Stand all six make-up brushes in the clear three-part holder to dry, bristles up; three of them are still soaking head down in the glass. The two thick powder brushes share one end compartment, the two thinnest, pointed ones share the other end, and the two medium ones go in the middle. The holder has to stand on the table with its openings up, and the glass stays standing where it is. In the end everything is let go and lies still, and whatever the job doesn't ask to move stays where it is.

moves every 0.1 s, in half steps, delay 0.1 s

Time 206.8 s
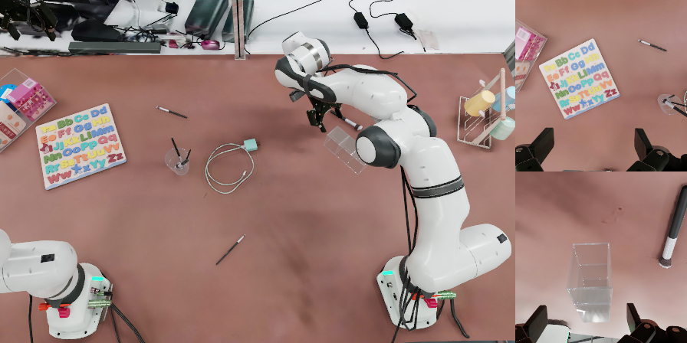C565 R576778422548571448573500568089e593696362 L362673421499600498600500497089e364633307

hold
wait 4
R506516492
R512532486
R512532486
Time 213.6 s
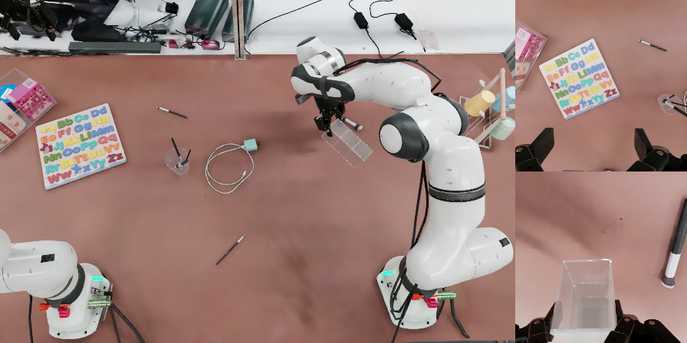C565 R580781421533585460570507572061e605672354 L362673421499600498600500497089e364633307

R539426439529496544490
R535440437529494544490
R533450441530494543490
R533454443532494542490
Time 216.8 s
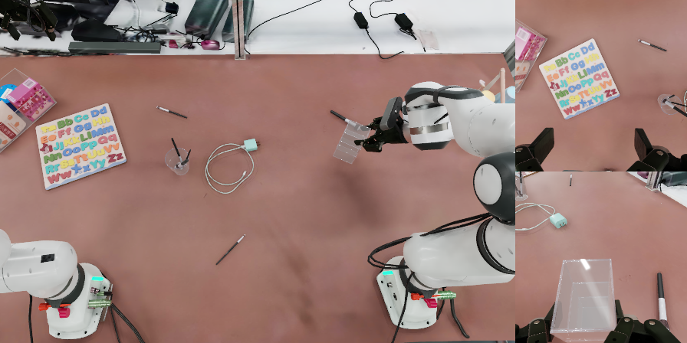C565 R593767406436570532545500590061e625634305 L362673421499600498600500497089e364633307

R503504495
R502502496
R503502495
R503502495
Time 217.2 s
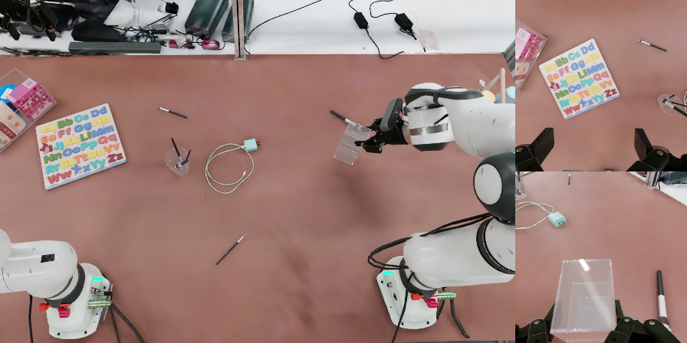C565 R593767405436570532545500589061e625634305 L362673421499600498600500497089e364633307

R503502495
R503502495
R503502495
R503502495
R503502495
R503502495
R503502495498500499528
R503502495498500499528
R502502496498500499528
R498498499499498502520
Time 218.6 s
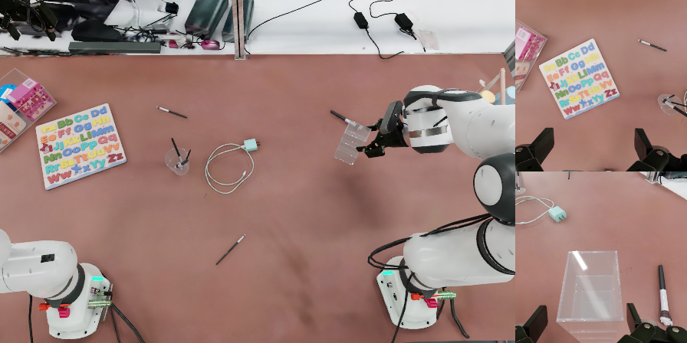C565 R595769404439573531545500589089e624634304 L362673421499600498600500497089e364633307

R487486511479500462500
R484484514479500459500
R485486512479502458500
R489490512479502458500
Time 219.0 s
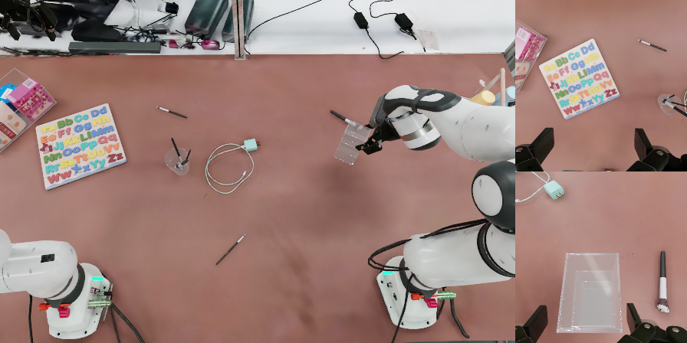C565 R593767404457588521544500590089e622634302 L362673421499600498600500497089e364633307

R492494511479504458500
R495494513478504457500
R497496514478504457500
R499500515475504457500
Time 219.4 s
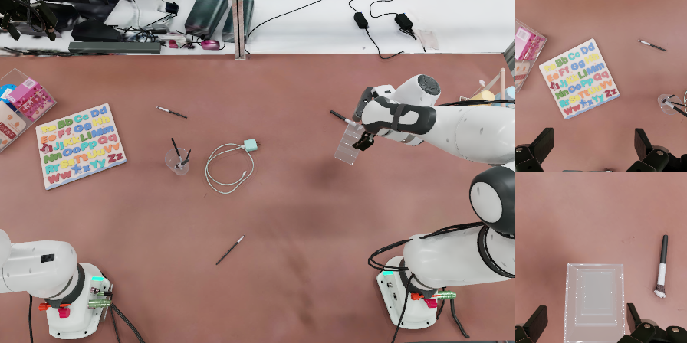C565 R592766403480597512544498590089e621634302 L362673421499600498600500497089e364633307

R501504519473504456500
R501510523473504456500
R499514527473504456500
R496516529471504456500
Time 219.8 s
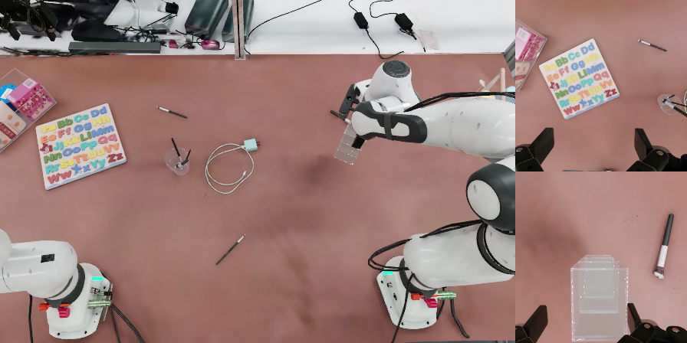C565 R592764403503600501544498590089e620635307 L362673421499600498600500497089e364633307

R494518529471504456500
R490518531471504456500
R490518531474504455500
R490518531475504453500
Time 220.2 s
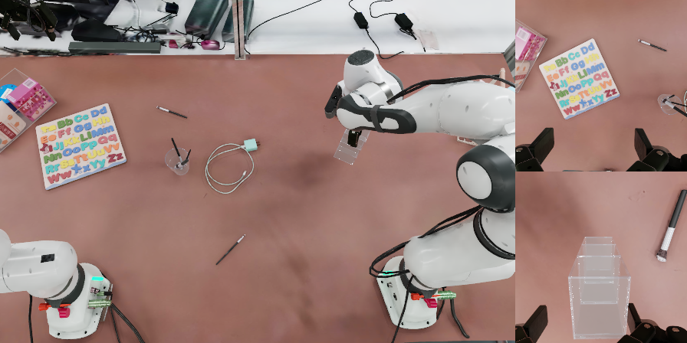C565 R592764403526596488543500590089e618639319 L362673421499600498600500497089e364633307

R493518530475504453500
R493518530476506451500
R495518531476506451500
R496520534476506451500
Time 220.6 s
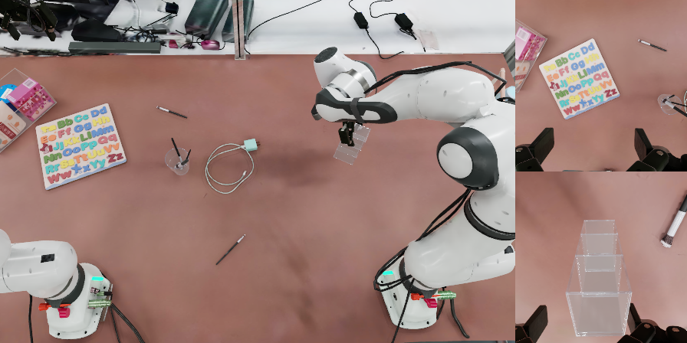C565 R591764403545587478543501590089e614646331 L362673421499600498600500497089e364633307

R497522535477504449500
R497522535477504449500
R498522533477504449500
R497520532479504450500
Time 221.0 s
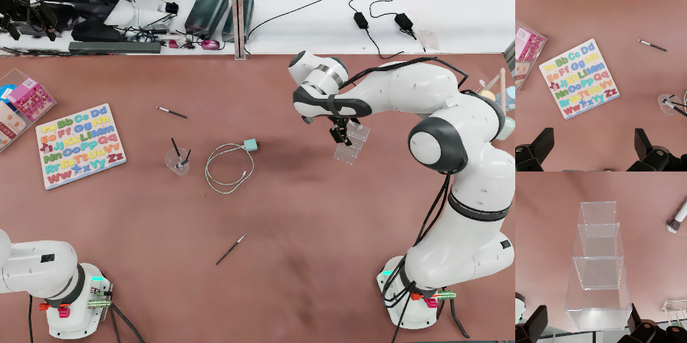C565 R590764403566568467543502590089e604659344 L362673421499600498600500497089e364633307

R499520531484504458500
R500518530489506465500
R504516527494506477500
R508510524499504486500
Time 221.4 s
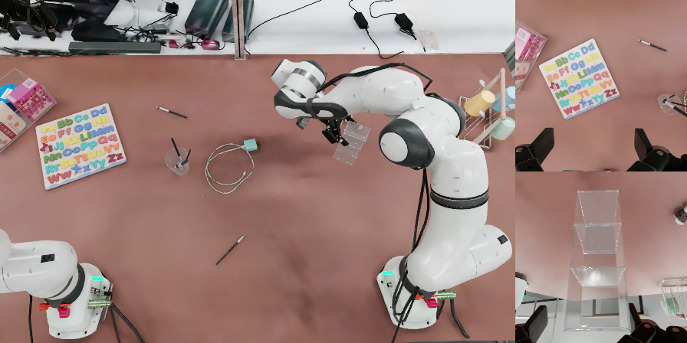C565 R589765404575554462543502590089e597670351 L362673421499600498600500497089e364633307

R510506523500504491500
R512502520502504492500
R513502518502502492500
R509508514501502494500
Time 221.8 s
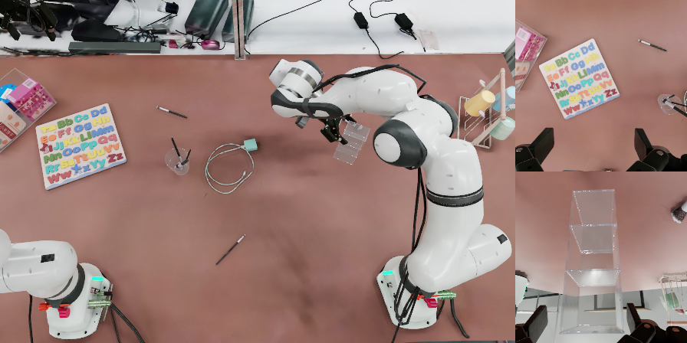C565 R589765406577551461544501590089e595674353 L362673421499600498600500497089e364633307

R505512507
R503512504
R502506501
hold
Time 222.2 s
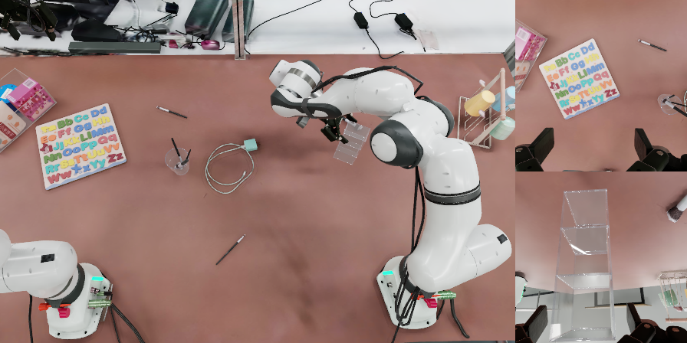C565 R590767407578549461545500589089e595677354 L362673421499600498600500497089e364633307

R500494500
R499494497
R499494497
R500496496
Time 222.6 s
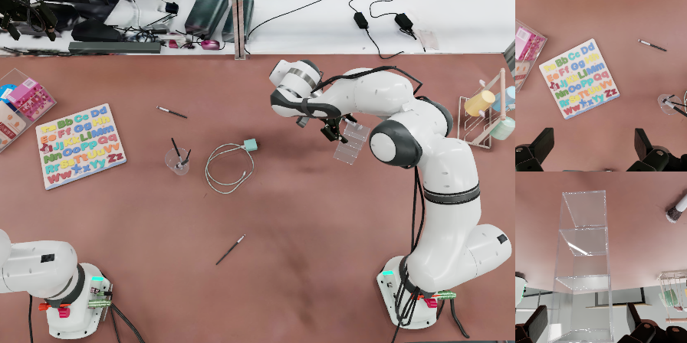C565 R589767408578550461545500589089e594677355 L362673421499600498600500497089e364633307

R500496496
R502496496
R502496496
R504496497
R504496497
R504498497
R504500497
R503500495
R503502495
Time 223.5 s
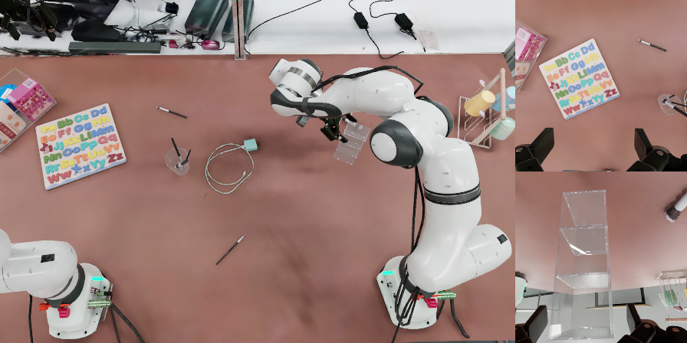C565 R590766408577550461545500589089e595677354 L362673421499600498600500497089e364633307

hold
hold
hold
hold
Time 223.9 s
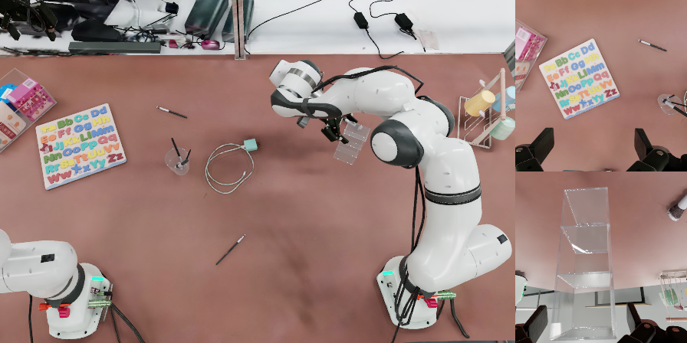C565 R590766407578549461545500589089e595676354 L362673421499600498600500497089e364633307

R498502504
R498502504
R498502504500500500460 L500500500500500500460
R499502502500500500460 L500500500500500500460
R499502502500500500460 L500500500500500500460
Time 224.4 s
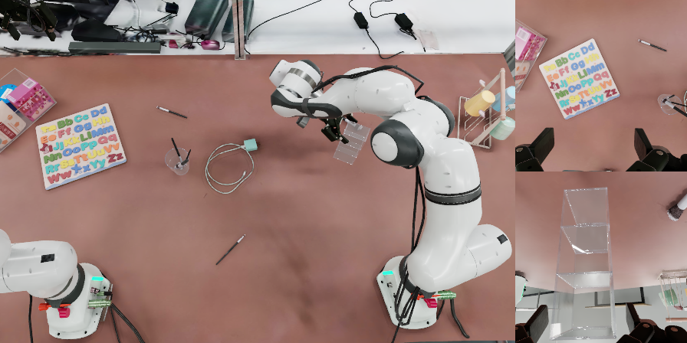C565 R590766407578549461545500589079e595676354 L362673421499600498600500497081e364633307

R499502502500500500460 L500500500500500500464
R499502502500500500460 L500500500500500500480
R499502502500500500460 L500500500500500500486
R499502502500500500460
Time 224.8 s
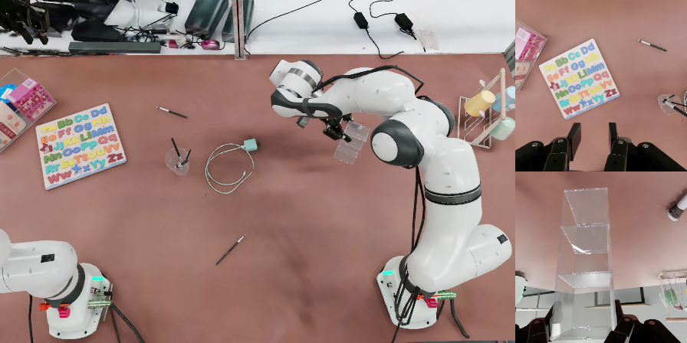C565 R590766407578549461545500589061e595676354 L362673421499600498600500497036e364633307

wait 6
R491486495507502504490 L510524507498494499500
R483470489513502505490 L519546515499486497500
R471468478522504509490 L530572525498478495500
R465466463528506510490 L541586530498474495500
R464466449529510513490 L547592531499472493500
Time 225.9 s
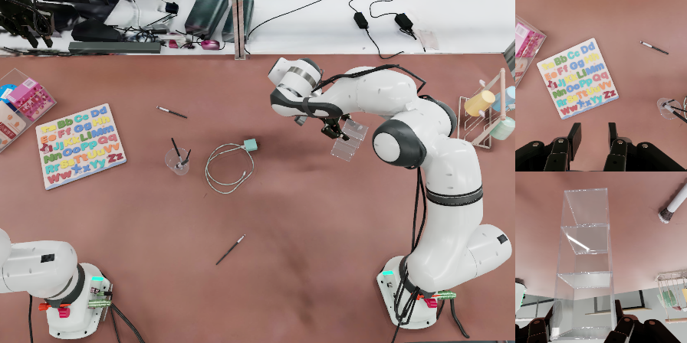C565 R587765408576554465545494589061e595673352 L363679423500600497600500502035e364633308

R465470441529512513490 L549592531499472493500
R469474439528512515490 L549590528497470492500
R471478439528514515490 L547586527497470492500
R482482448519512510490 L537560520499478493500
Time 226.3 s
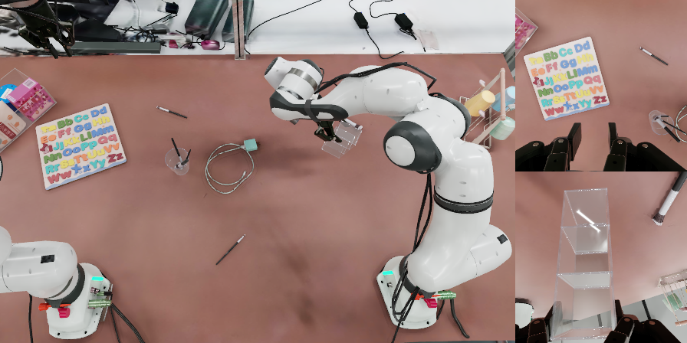C565 R580763404572564473548483586061e597664346 L369693427502600496599499516035e365634311

R484484449519512510490 L536560521499478493500
R480490449520514513490 L540564523499476493500
R472492447524514515490 L544574528499472493500
R480488451517512511490 L536560521499478493500
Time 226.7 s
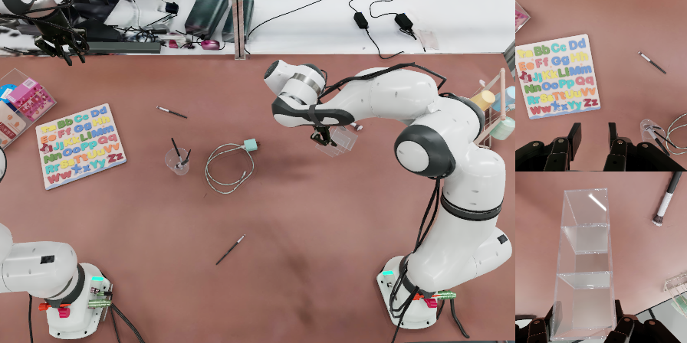C565 R576762400567571479552475581061e599657341 L373703430505600495597497526035e365635314

R480486451519512512490 L538564522499478493500
R477490449519514515490 L540566523499476493500
R471494448525516518490 L545576526497472492500
R481490454518514514490 L539558521498478495500
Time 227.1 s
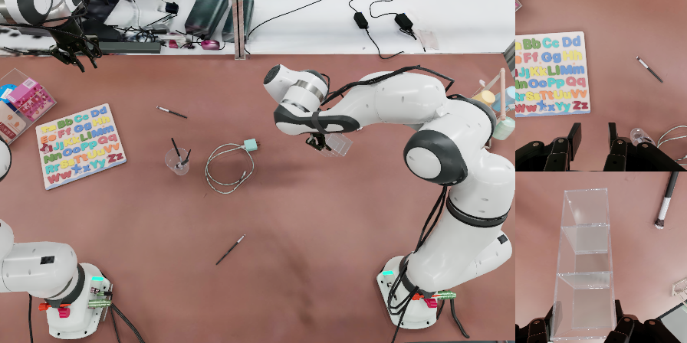C565 R570763396561578486558468575061e601651335 L378715434507600494593495537035e365637318

R480490451518514514490 L540562523497478494500
R478492452519516515490 L541566526497474494500
R470496450523516517490 L543576530497472492500
R480492456518514514490 L535560523499478493500
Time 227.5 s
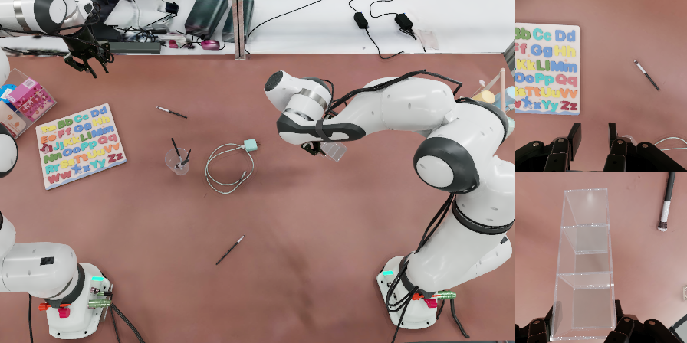C565 R565764392555583492564464568061e603647329 L382725437509599493588495547035e366640323

R480492453518514514490 L538564522497478494500
R477492454519516515490 L540566523497474494500
R472496451522518518490 L546574529497472494500
R479492458518514514490 L537556524498478495500
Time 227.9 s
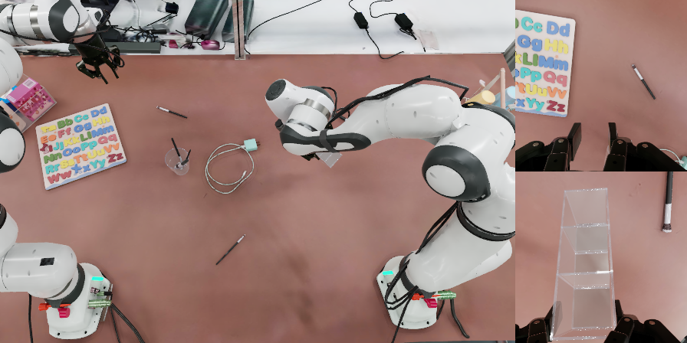C565 R561766388549587499570462561061e604644324 L386735440512599493583494556035e367643328

R479492455517514516490 L539562525497478494500
R474494455520516517490 L540564528497474494500
R469498452524518519490 L544572532497472494500
R478494457518514514490 L537556529497478494500
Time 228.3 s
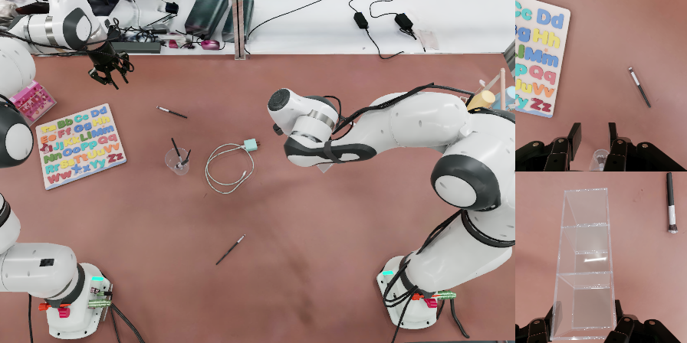C565 R556768385542591506576462553061e606641319 L390746443514599492576495564035e367646333

R479494455517514516490 L540560532497478494500
R475494457518516516490 L540564535497474494500
R469498456521518520490 L545572539495472493500
R479494462517514516490 L537556533497478494500
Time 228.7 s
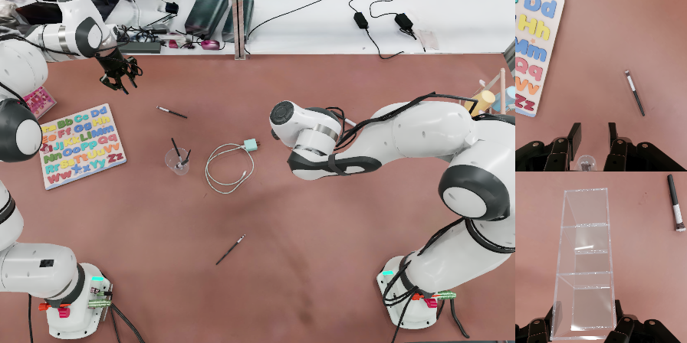C565 R551770380535593512582464545061e607639314 L395756446516598491569495572035e368651338

R479494462517514516490 L538560536496478495500
R477496463520514517490 L539564538496474495500
R470498462524516519490 L542572540494470495500
R480494469519512515490 L534556534496478495500
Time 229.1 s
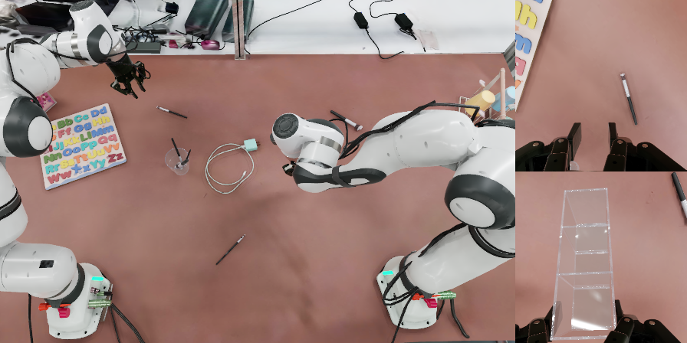C565 R546772375527595517588469536061e607638310 L400766449519598490561496579035e370657344

R483496473520512513490 L535562537496478495500
R478498477524512515490 L537566537496474495500
R472502476526514518490 L541574542496470495500
R482498479520510513490 L533558536496478495500
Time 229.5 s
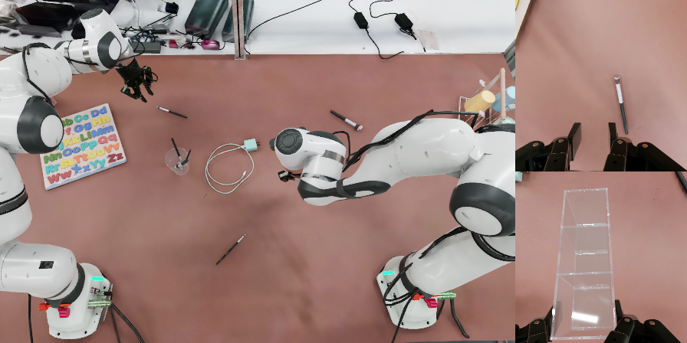C565 R542774372521595523592473529061e608637307 L403774452521597489554497584035e371663349

R481502476521512516490 L533564536495478497500
R476504476524512519490 L534568538495476497500
R470508475525514522490 L534572538495474497500
R462520464527516526490 L530572534497480496500
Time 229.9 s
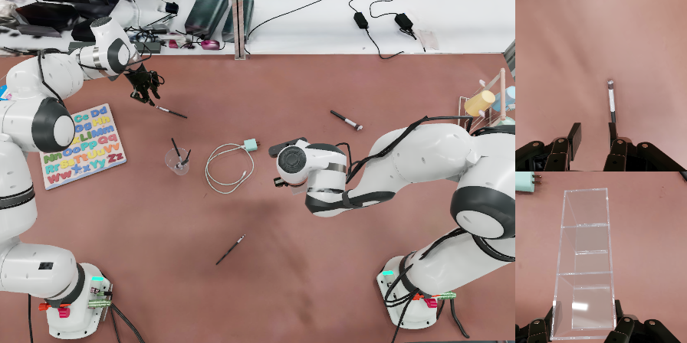C565 R537778367512594532596480521061e607637307 L408786455524596488544500590035e373672354

R457526462528518528490 L522568527499486497500
R463522467521516525490 L515548524501490498500
R468530472516514522490 L510524519501492498500
R468530483513510518490 L508504515500492500500
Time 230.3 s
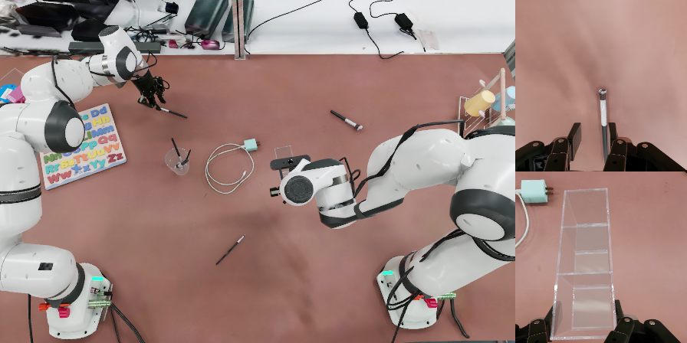C565 R532782361503590544599491512061e605638307 L410795457525596488541501591035e374678358

R470532489511510517490 L509494514500494500500
R472532492509510514490 L508494511
R476524499506508510490 L507496508
R478518507505504507490 L505500503
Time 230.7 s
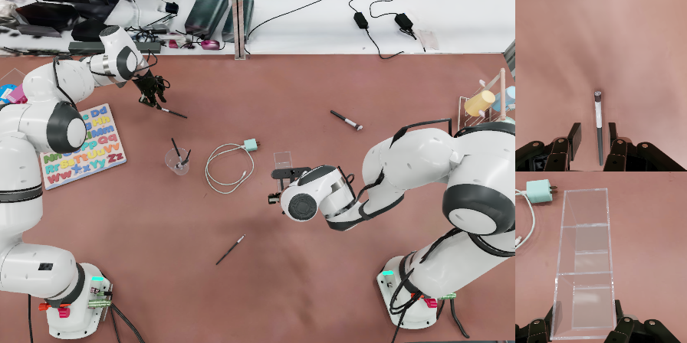C565 R530787357499588547600498507061e603639310 L410794458525596489540500592035e374679358

R479514514504502505490 L504502500
R481514515504502505490 L501504498
R481516515
R480518512
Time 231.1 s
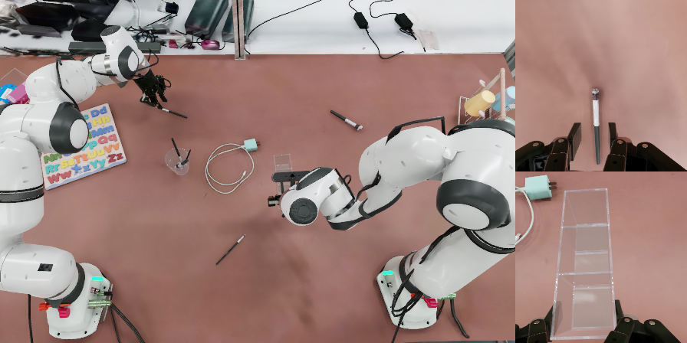C565 R530789357498588548600499507061e602640312 L411795459525596489539500592035e375680358

R480518512
R479512514
R481506515
R483500516
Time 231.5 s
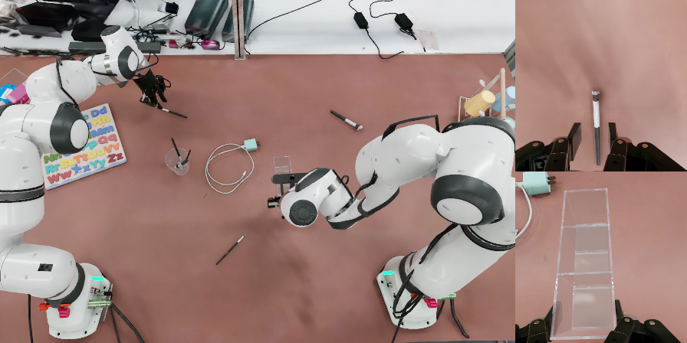C565 R529792357497588547600499507061e600641314 L411795459525596489539501592035e375680358

R484500517
R485500515
R485500515
R486500513
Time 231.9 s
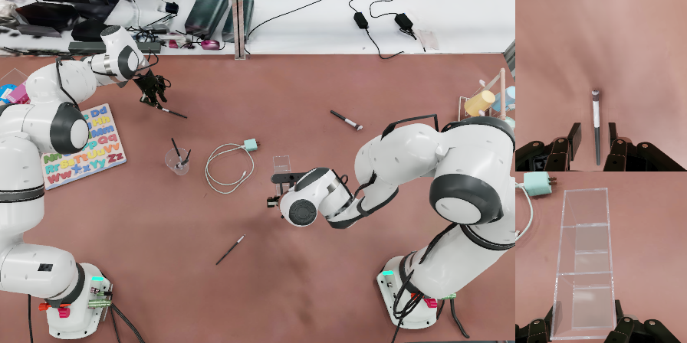C565 R529792358497588548600500507061e600642314 L411795459525596489539501592035e375680358

R491500509
R496500507
hold
hold
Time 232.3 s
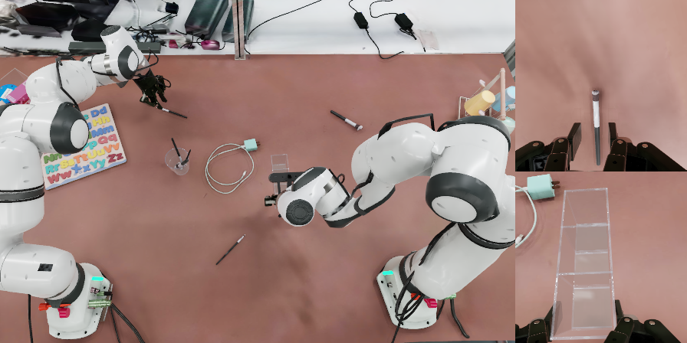C565 R527792359497587549600500506061e599642315 L411795459525596489539501592035e375680358

R503498499
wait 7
L501512498
L501524498
L503534499501498498500
L503530499
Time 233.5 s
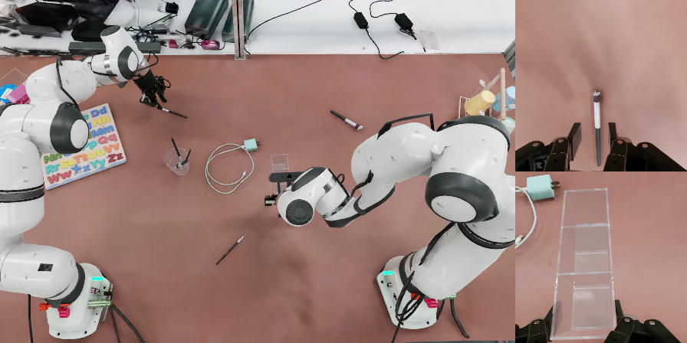C565 R527792359497587549600500506061e599642315 L410796458525596488539501592035e375681359

L503530504
L503528508
L503528511
R503498499 L503524511
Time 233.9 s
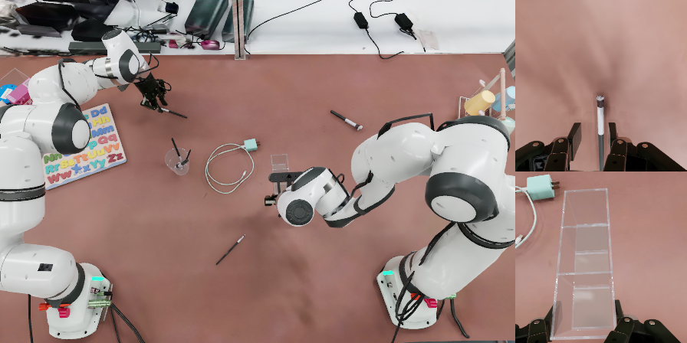C565 R527792359497587549600500506061e599642315 L410799457525596487538502592035e375682359

R503498499 L503522511
R504498502 L505520512
R504496502 L504518514
R502496501 L504518514
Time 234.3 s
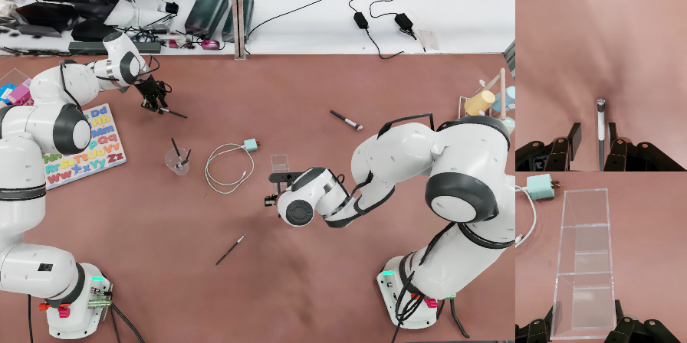C565 R527792359497587549600500506061e599642315 L410801457525596487538503593035e375683359

R502496501 L504516514
R502496501 L504516514
R502496501 L504514514
R502496501 L504512514
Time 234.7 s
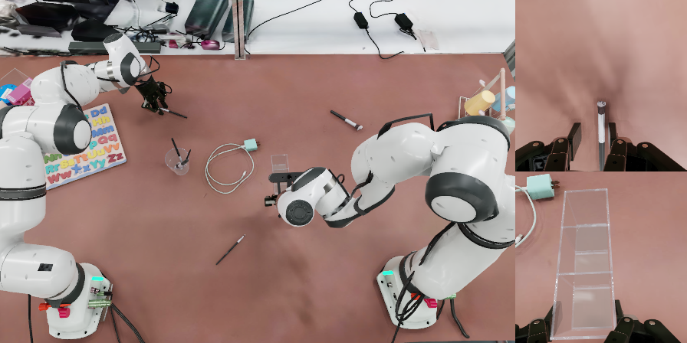C565 R527792359497587549600500506061e599642315 L410802457525596487538503593035e375683360

L504512514
L503510515505500498500
L503510511
L503506508
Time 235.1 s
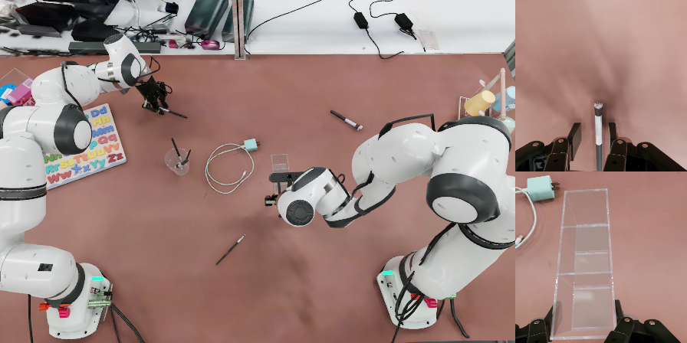C565 R527792359497587549600500506061e599642315 L411803458525596489537501593035e375684360

L502504505
L502502505
L501502503
L501502503
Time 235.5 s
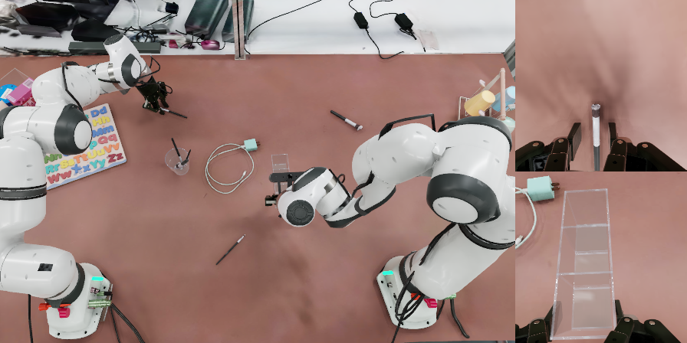C565 R528792359497587549600500506061e599642315 L411803458526596489537500593035e375684360

hold
hold
hold
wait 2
R500502500500502500518 L500502500500500500465
